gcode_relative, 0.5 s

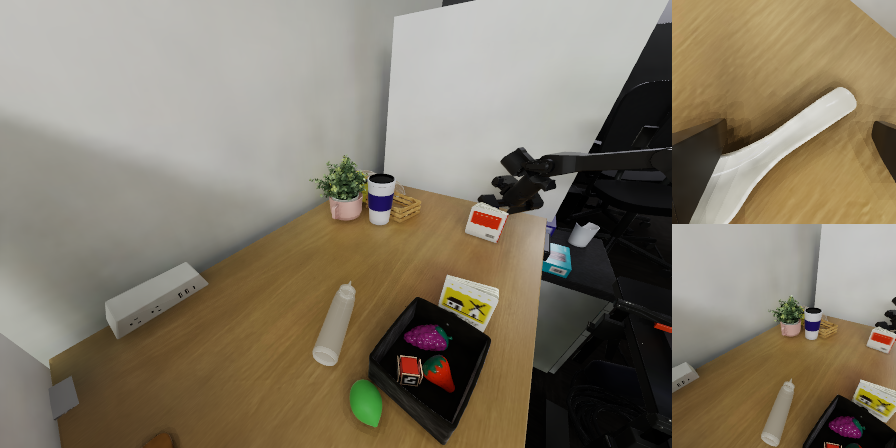R 492 -354 227, 32 -37 -87, -75 -66 1, 84. Camera 491 538 652, 54 -66 -53, -79 -61 -4

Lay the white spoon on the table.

G91 G1 X1.4 Y-1.6 Z-3.9 A0.1 B-0.2 C-0.1 S69.6
